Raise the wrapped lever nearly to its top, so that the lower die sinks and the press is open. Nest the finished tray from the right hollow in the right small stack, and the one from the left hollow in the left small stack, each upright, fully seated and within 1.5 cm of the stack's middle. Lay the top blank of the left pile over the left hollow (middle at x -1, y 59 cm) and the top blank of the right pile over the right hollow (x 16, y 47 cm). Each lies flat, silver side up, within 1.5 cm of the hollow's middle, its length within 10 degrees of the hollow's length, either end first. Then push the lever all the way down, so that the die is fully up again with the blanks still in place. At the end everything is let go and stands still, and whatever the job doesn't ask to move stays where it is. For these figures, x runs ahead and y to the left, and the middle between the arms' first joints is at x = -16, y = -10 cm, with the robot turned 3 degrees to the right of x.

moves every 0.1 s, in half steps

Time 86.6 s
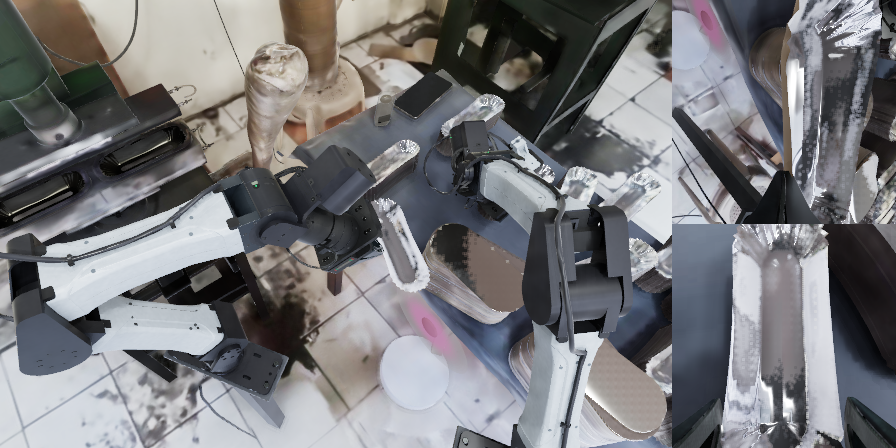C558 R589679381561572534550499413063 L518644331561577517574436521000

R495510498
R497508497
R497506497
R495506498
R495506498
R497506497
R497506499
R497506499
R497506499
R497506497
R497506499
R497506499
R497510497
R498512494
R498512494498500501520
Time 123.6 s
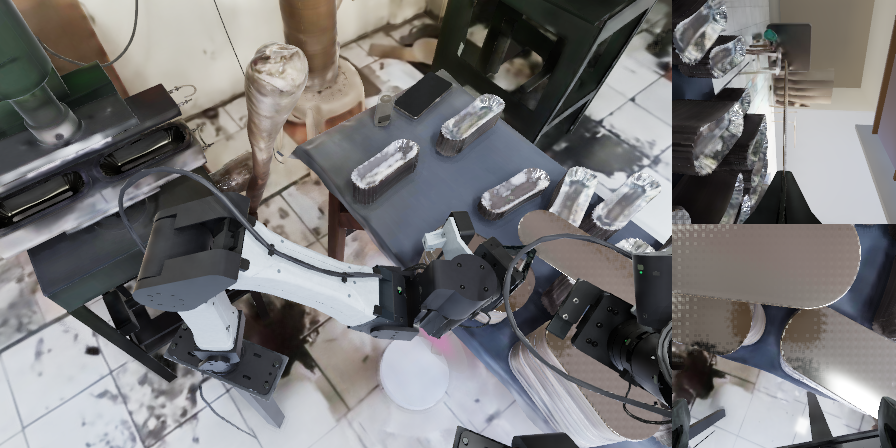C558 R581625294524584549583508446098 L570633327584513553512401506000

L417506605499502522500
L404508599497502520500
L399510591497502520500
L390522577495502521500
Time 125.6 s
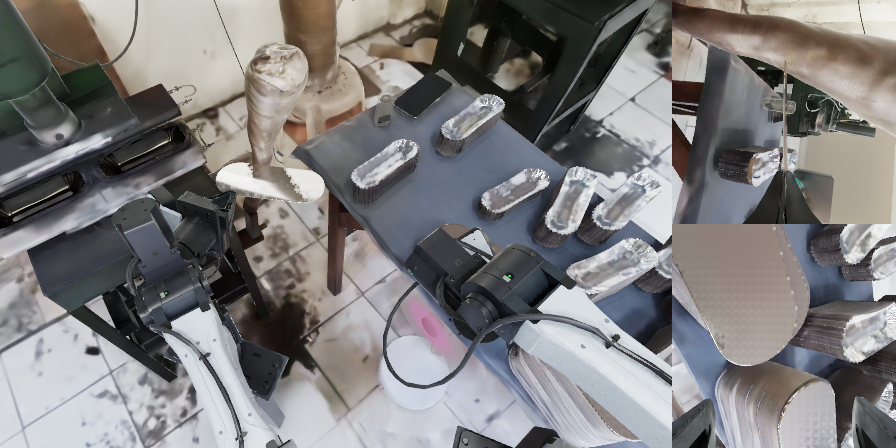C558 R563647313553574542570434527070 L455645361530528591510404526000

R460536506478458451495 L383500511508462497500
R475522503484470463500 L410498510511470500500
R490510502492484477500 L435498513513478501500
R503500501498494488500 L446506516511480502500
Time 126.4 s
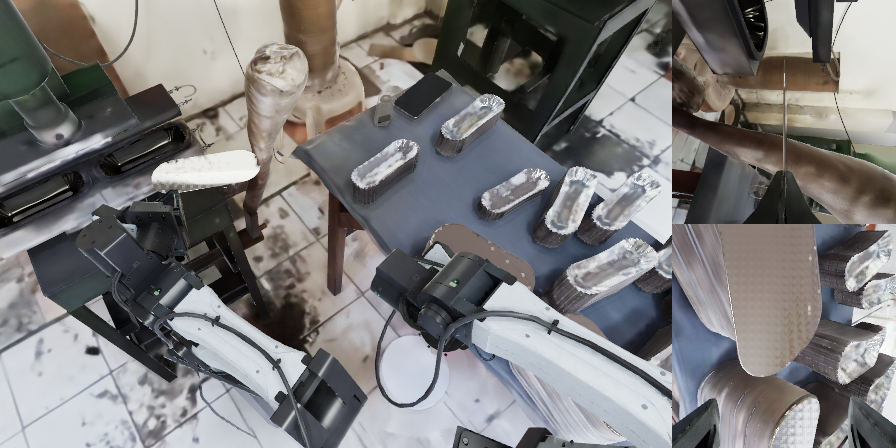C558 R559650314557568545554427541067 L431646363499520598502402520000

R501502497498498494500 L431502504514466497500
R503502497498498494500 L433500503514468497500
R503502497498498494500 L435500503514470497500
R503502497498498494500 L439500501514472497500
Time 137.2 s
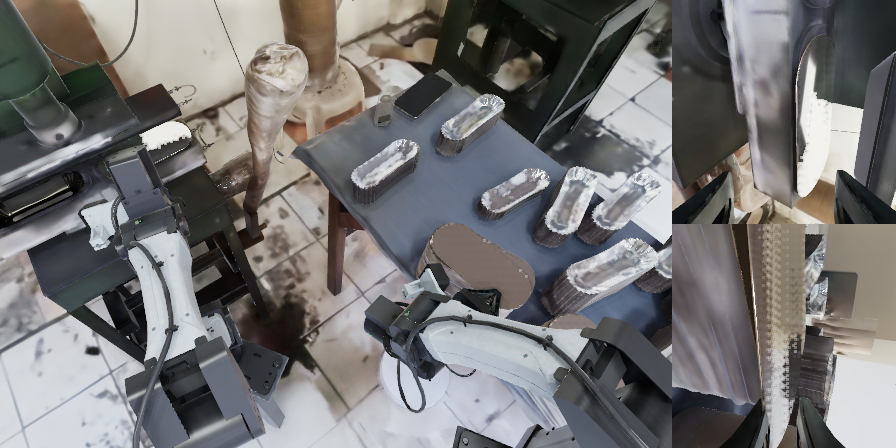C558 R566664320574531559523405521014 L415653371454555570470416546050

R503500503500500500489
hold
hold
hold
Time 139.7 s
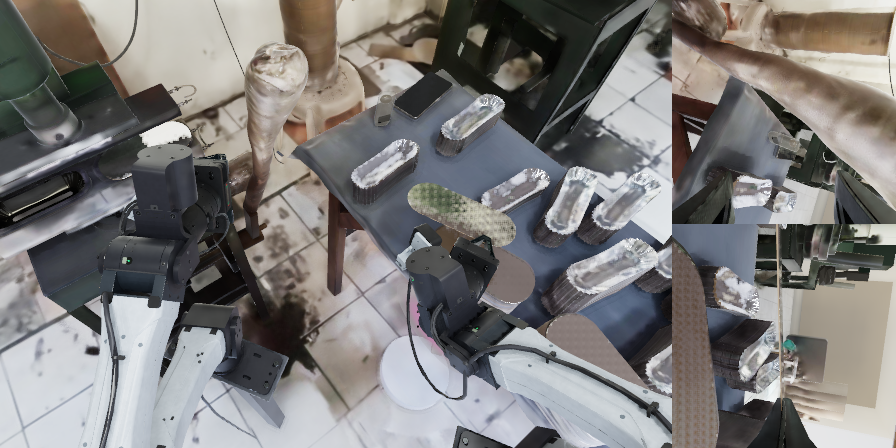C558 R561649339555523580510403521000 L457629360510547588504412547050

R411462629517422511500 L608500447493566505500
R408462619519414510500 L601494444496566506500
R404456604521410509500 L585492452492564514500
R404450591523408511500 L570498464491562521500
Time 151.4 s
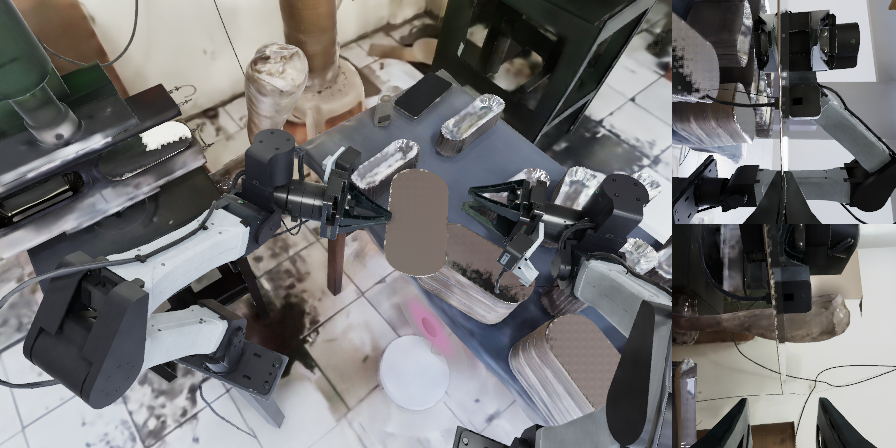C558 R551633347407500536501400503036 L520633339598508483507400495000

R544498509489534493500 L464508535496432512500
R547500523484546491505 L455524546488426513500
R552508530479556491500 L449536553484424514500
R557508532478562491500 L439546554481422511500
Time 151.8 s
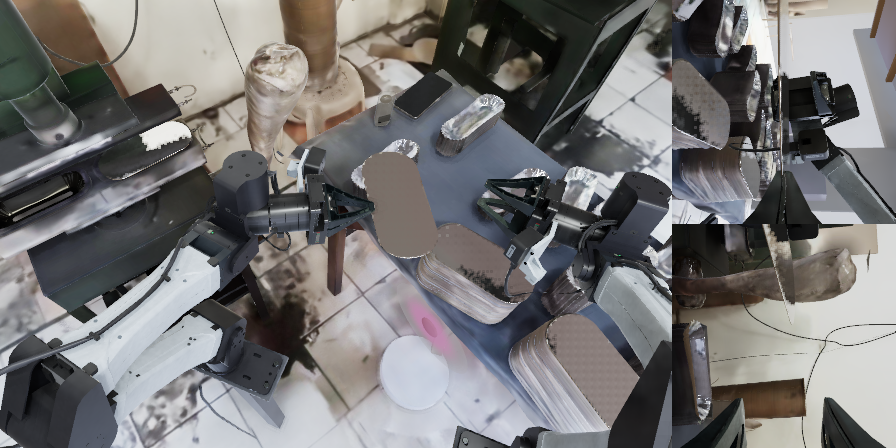C558 R557631350416506554498400509041 L514631343598509517510401495000

R562506528479566489500 L431548555483420511500
R568510522477568489505 L422550554483420506500
R571516514474568493505 L416550555483420506500
R576522504470568494505 L405552554484420504500
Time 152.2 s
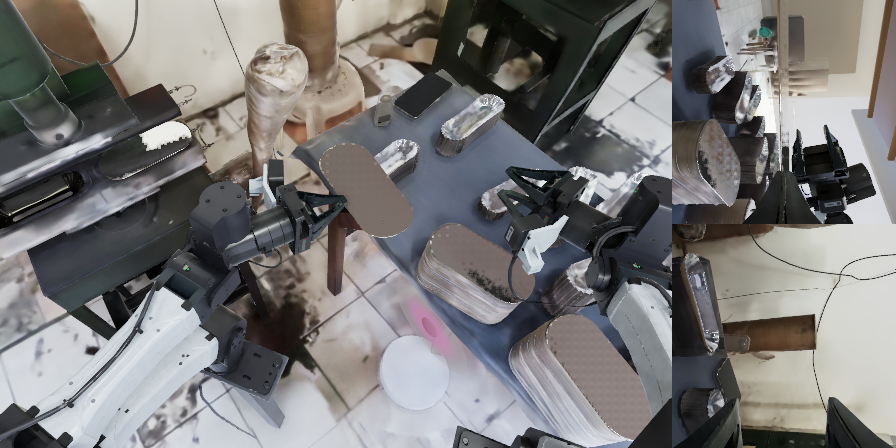C558 R566629352437516576497402517046 L503634348586509551511401500000

R579524494470570494500 L398558553484420502500
R583522482470570494500 L390556554485420501500
R584522473470570494500 L384552556487420499500
R586524462470570494506 L374542562487420500500
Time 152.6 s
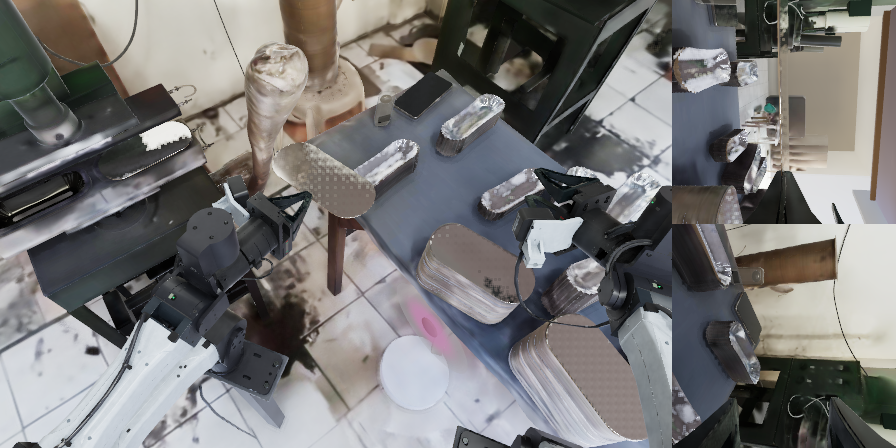C558 R576628350465527590500404529049 L488638355562509578508400506000

R587526453470570494506 L363532568489420500500
R587522440472570493505 L355524562491422499500
R587518429472570493500 L358518548493428498500
R585514419474570493500 L364516531495434498500
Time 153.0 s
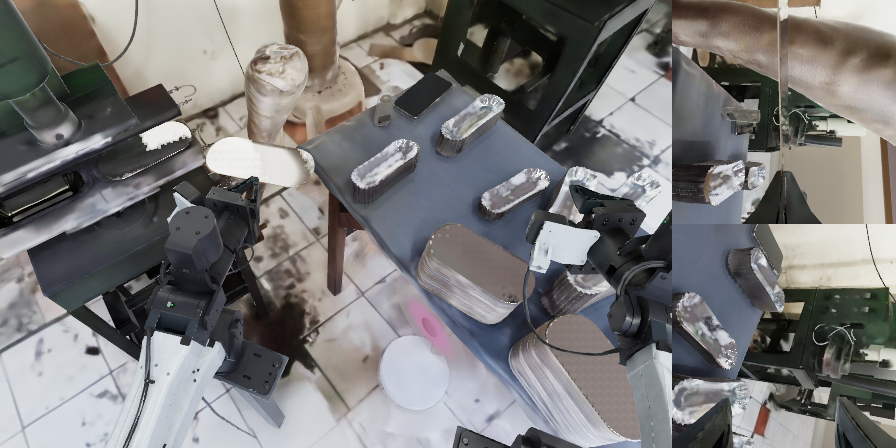C558 R587629341496539592507408539054 L465640365523511597504401511000

R583510412474570493500 L368514519495438498500
R583504407476570492506 L367512515497444497500
R582500406475570490506 L363508516497448497500
R564504431481552494500 L378506515499462496500
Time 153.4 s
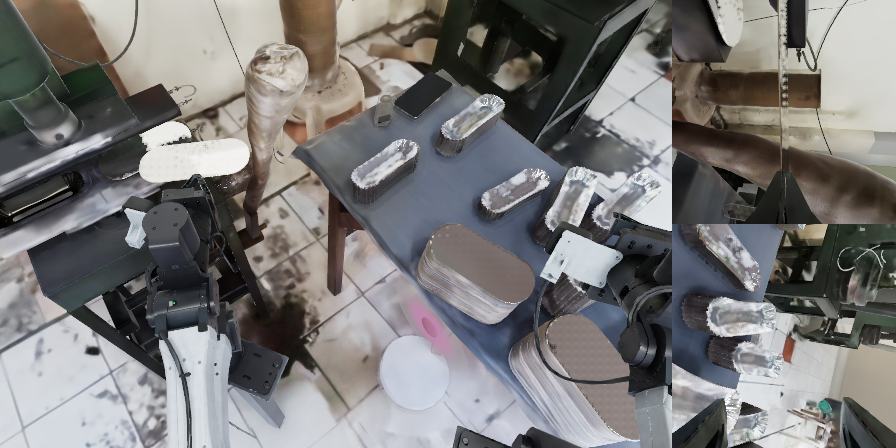C558 R597629328526548584517412545059 L440642368485515598498401514000

R542506459488532496500 L399498516503476497500
R525506480493518498500 L414488510509488501500
R516500492497510497500 L420482508512492504500
R512494498501506497500 L418482498511494507500
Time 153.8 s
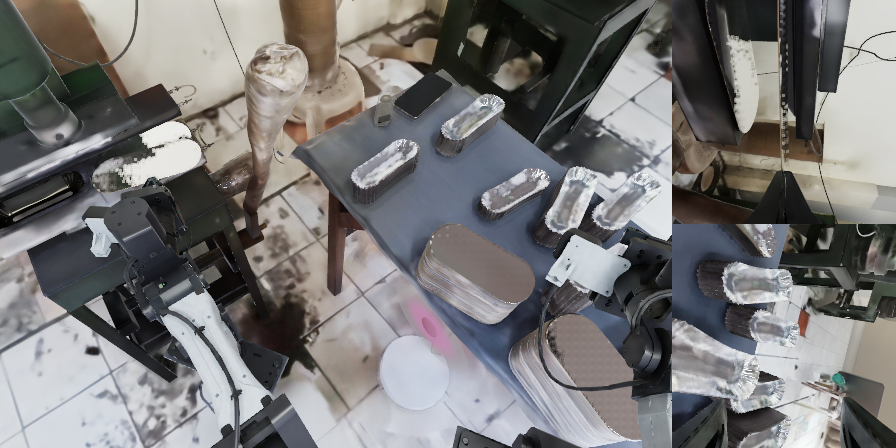C558 R600631324533553578521415548059 L421644368469517593493401515000

R509490501503504497500 L417480490511494507500
R509488501503504497500 L416480475512494508500
R509488501503504497500 L417480467512494510500
R507488502503504497500 L419478453514494514500
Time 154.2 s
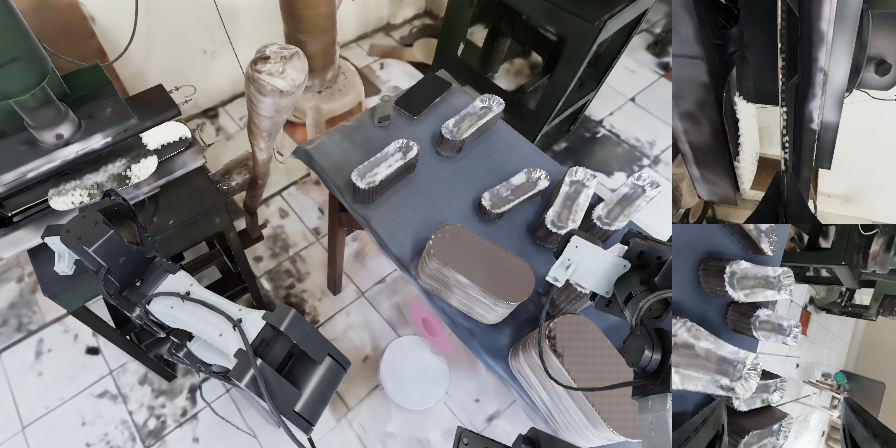C558 R600631324534553578521415549059 L406645363459516590489401513000

R508488504505502496500 L422480446512494515500
R508486504505502496500 L428484439510494515500
R506486504505502496500 L437486438508496516500
R506486504505502496500 L446488447506498517500
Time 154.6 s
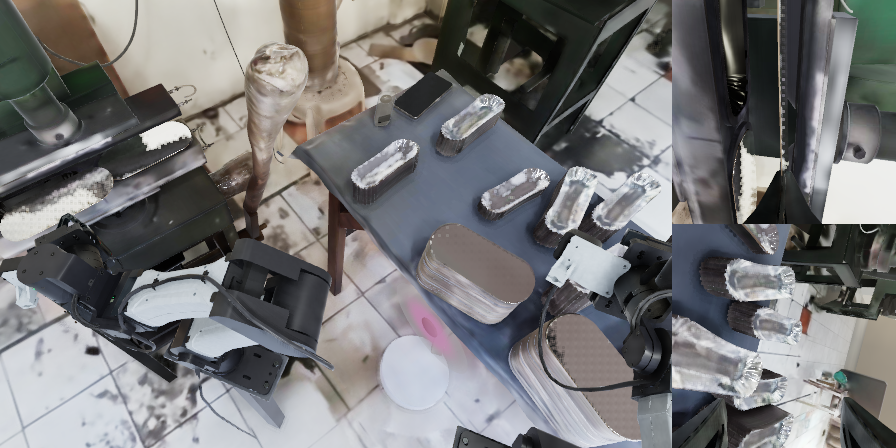C558 R601631323534553578522415549059 L389646350447513584488401508000

R508486504505502496500 L454488457504500518500
R508486504505502496500 L458488479504502518500
R506486504505502496500 L459482492503500520500
R506486504505502496500 L459482515502502518500
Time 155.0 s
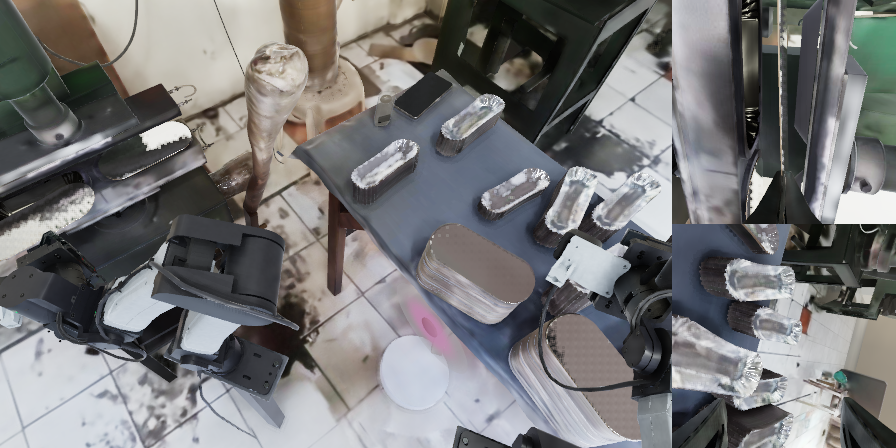C558 R601631323534553577522415549059 L381650346445512583488401507000

R506486504505502496500 L458480530502500518500
R506486504505502496500 L456480542504500516500
R506486504505502496500 L455482546503498514500
R506486504505502496500 L451480546504494511500
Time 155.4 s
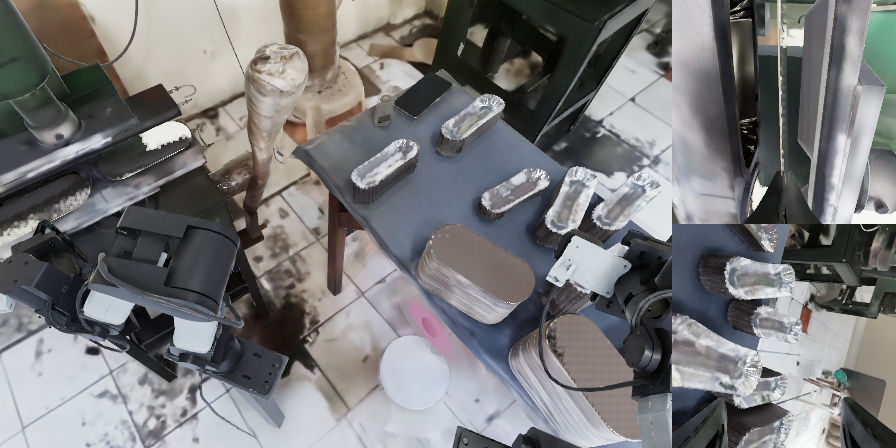C558 R601631323535553577522415549059 L376652353448511584491401508000

R506486504505500496500 L449480547504494511500
R504488505 L449482547503494509500
R502488506 L451486546505492507500
R502488506 L457494539505492507500
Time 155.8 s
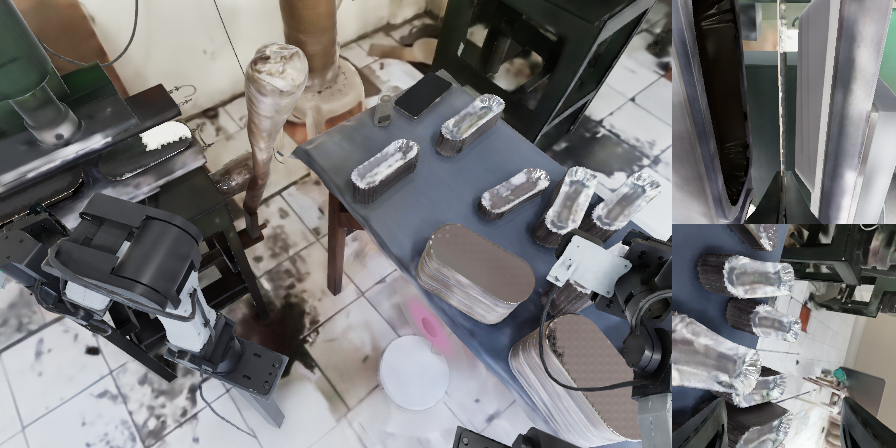C558 R601631323535553577521415548059 L370652362447510585494401508000

R502488506 L462504531504494505500
R502488506 L471514515504494505500
R501490504 L481518505504494505500
R501492504 L487520500504496505500
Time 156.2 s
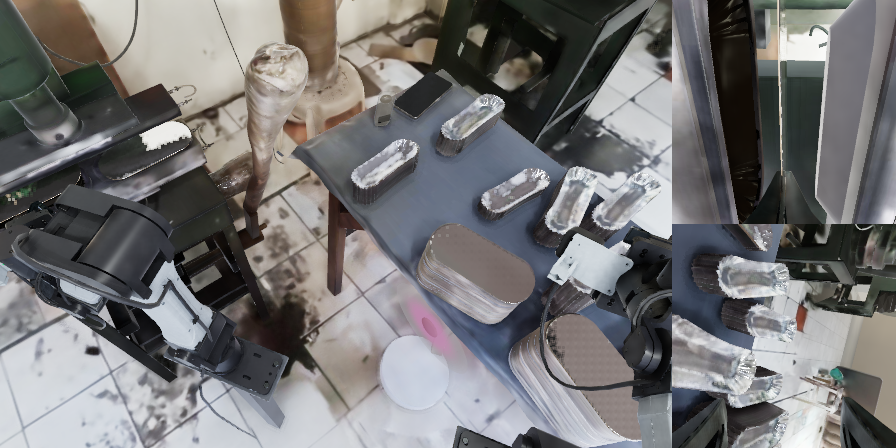C558 R601630324535551578521414547059 L367656365446510583493401508000

R503496501 L494522500506496504500
L497516499506498504500
L502508499
L502496499
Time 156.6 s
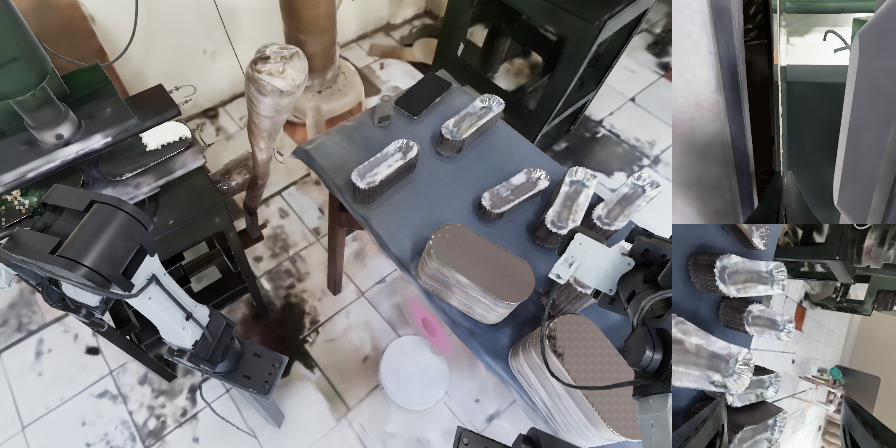C558 R602630324536551578521414547059 L366659365445509583494400507000

L501494497
hold
L502504499
L502504499
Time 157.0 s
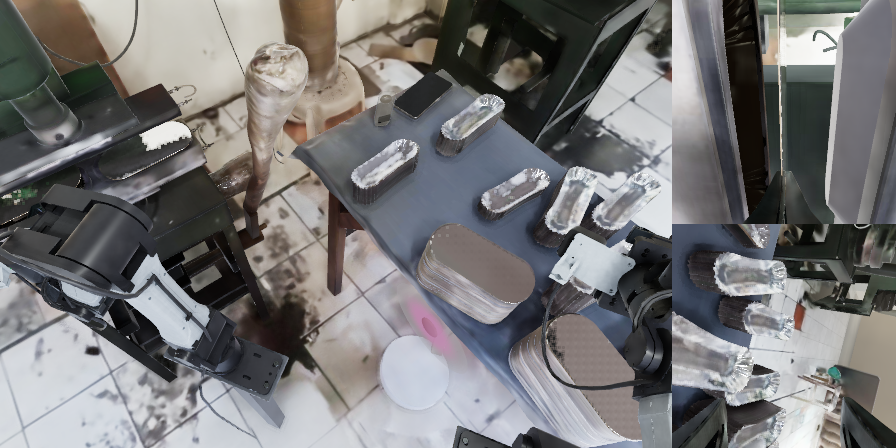C558 R602629324536551578520414547060 L366658365445507583497400506000

L501506497
L501506497
L502506499
L502506499
L501506497
L501506497
L502506499
L502506499
L501506497
L501506497
L502506499
L502506499
L501506497
L501506497
L501506497
L502506499
L502506499
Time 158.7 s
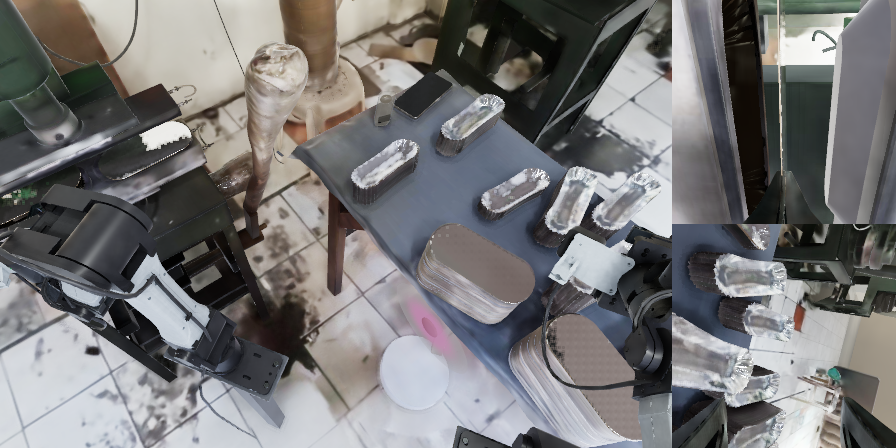C558 R602629324536551578520414547060 L366658365445507583497400506000

L502506499
L507506502
L512508504501502497500
L510510503
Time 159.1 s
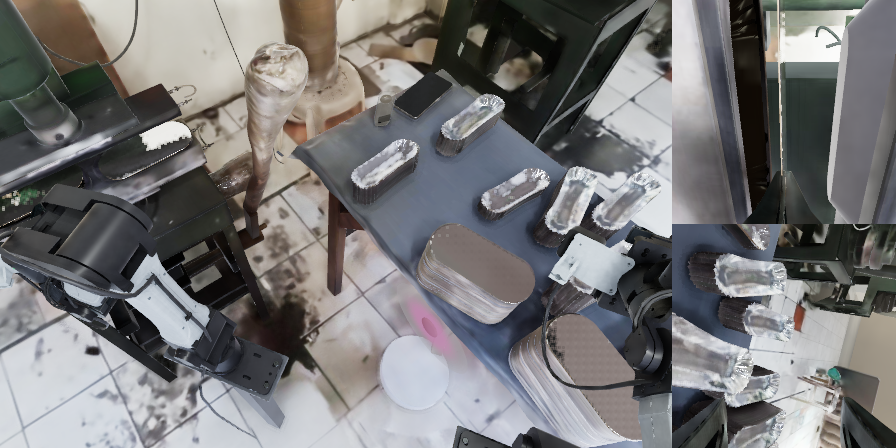C558 R602629324536551578520414547060 L367658365445507583496400506000

L505508502
L503508501
L502508499
L502522499496500495500
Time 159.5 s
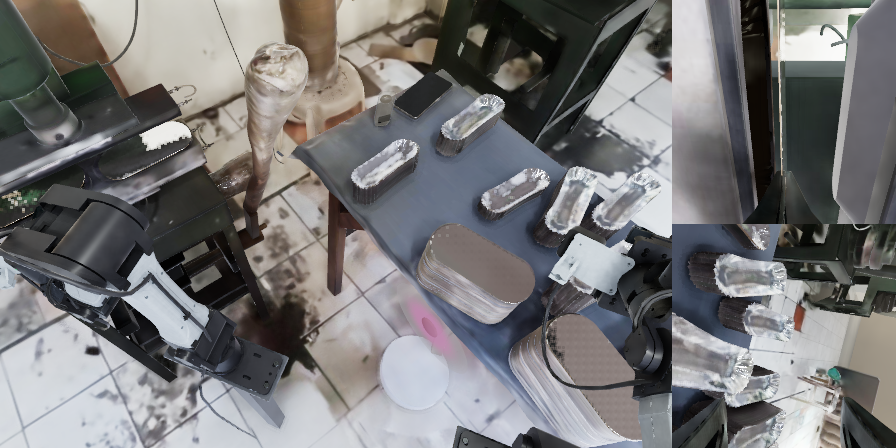C558 R602629324536551578520414547060 L367659365445507583496400506000

L504540499491500493500
L504540499489500493520
L506538498489502493520
L504530499491500493534
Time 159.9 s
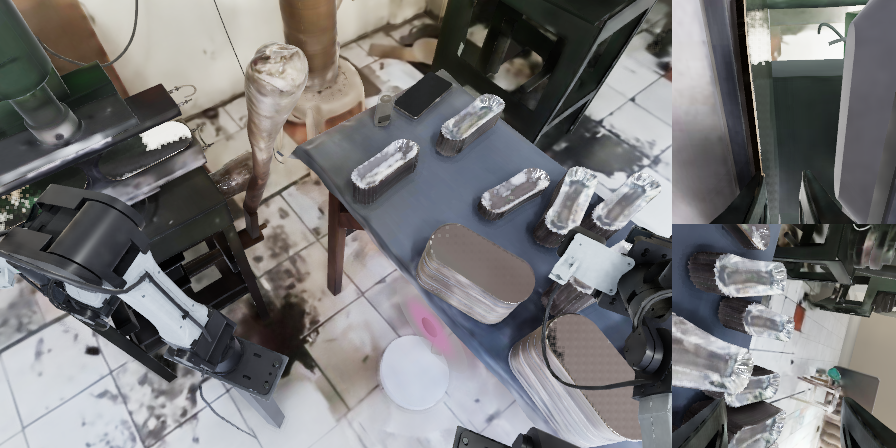C558 R602629324536551578520414547060 L367659366445505584500400506023

L505542496490500485521
L508550493489500483517
L510562488487500477507
L513564484487500475509
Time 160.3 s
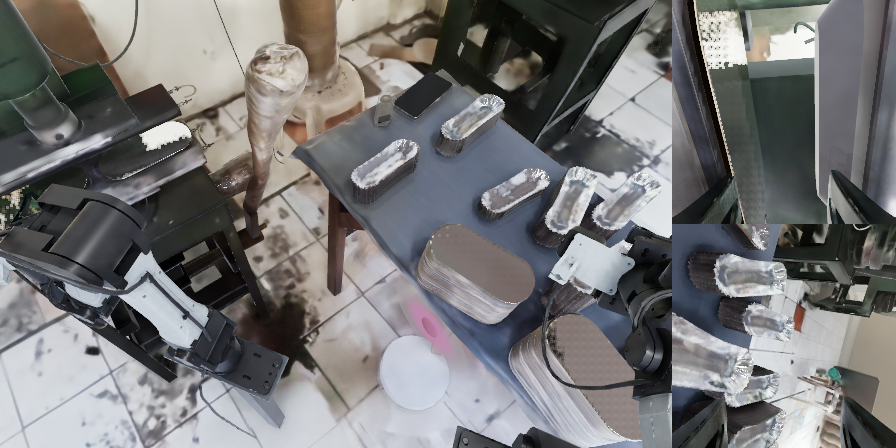C558 R602629324536551578520414547060 L367656366446502584504400504044

L517568483487500475506
L518570479486500473509
L520572478486500473507
L520574478485500471510
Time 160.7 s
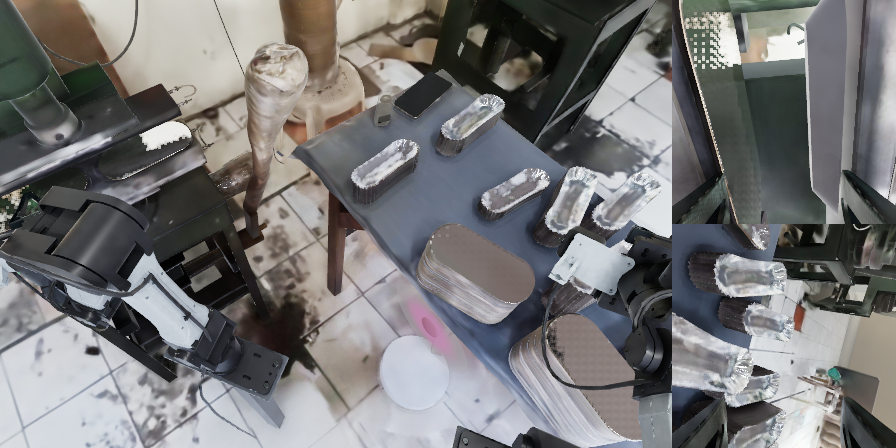C558 R602629324536551578520414547060 L368657364445503584503400506056

L520574478485500471507
L523540470494502483500
L528508460500502496500
L529490462494502496500
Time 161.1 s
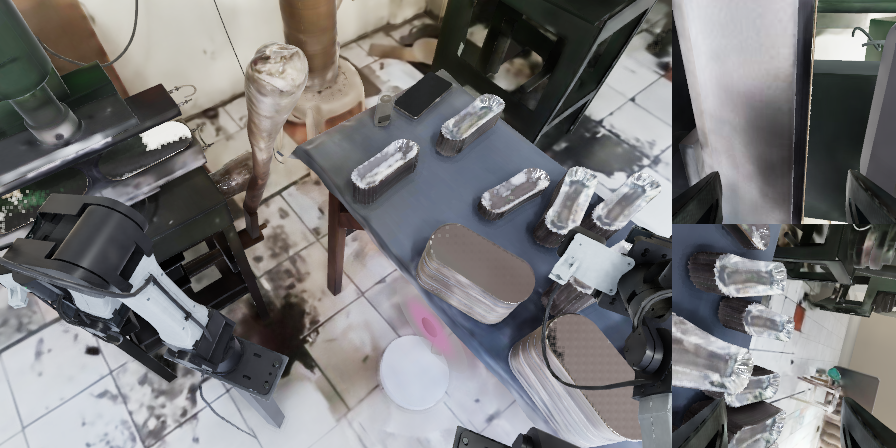C558 R602629324536551578520414547060 L371665358445513582491401510061

L526472471487504494500
L520466480480506492500
L520488480474506482500
L520508478468504471494
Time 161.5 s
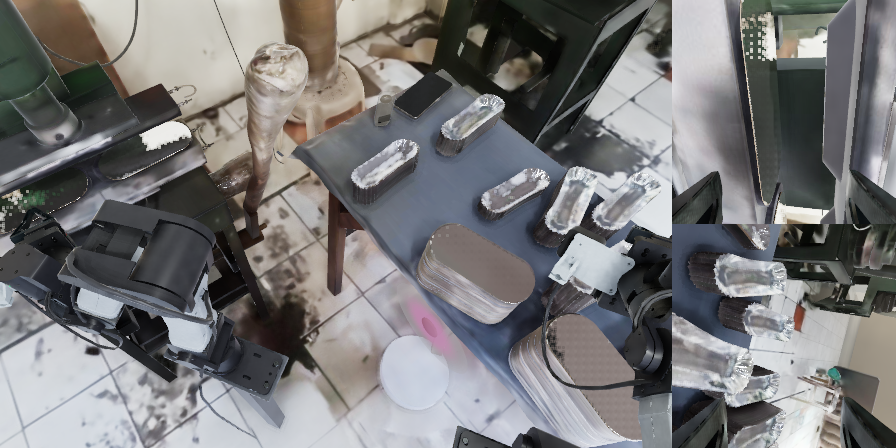C558 R602629324536551578520414547060 L373656355444517581493402516060

L524516474466504466494
L529514470463504464494
L532512467463502464500
L537510463460502461495
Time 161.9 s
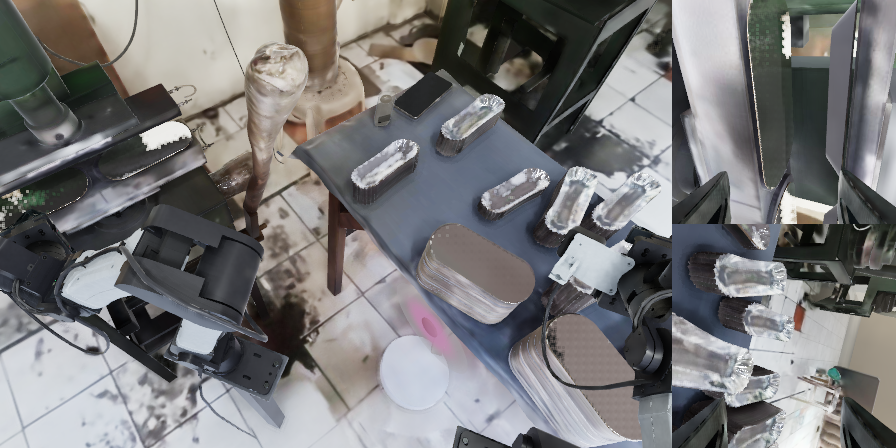C558 R602629324536551578520414547060 L375653352447533578485405529053

L540506459456500461500
L534510466467500469500
L531520476476502477500
L528530483487502481500
